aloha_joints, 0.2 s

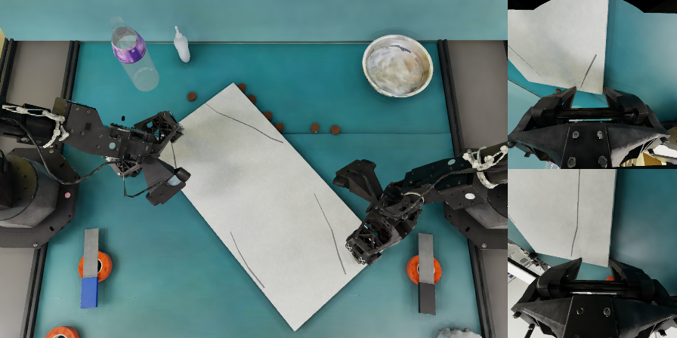R joints 7 -1 56 39 33 26, -97 -217 25, -34 11 -94, 57 -77 -29, 61. L joints 13 0 54 36 30 34, 118 208 25, 33 -11 -94, -57 77 -29, 61. Camera -172 3 792, 29 1 -96, 0 -100 -1
[0.220, 0.007, 0.936, 0.633, 0.527, 0.589, 1.00, 0.124, -0.021, 0.972, 0.678, 0.572, 0.445, 1.00]

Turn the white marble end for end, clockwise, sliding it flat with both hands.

[0.264, 0.012, 0.902, 0.647, 0.502, 0.642, 1.00, 0.168, -0.013, 0.930, 0.687, 0.550, 0.496, 1.00]
